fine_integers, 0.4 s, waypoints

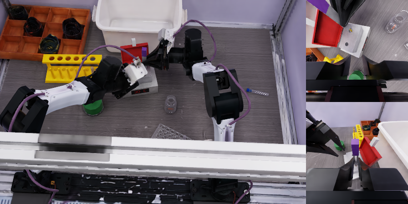R 436 -30 154, 7 99 -8, 100 -7 -2, 12. L 360 39 112, 60 -50 -62, -78 -52 -34, 39. Camera -391 -88 1284, 50 2 -87, 5 -100 0
43585,-3017,15422,-13304,-12179,-12087,1229,36019,3919,11167,23090,-14751,13102,3923

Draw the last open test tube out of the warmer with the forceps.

43580,-2915,14822,-13374,-12059,-11948,0,36023,3918,11172,23088,-14751,13104,4040
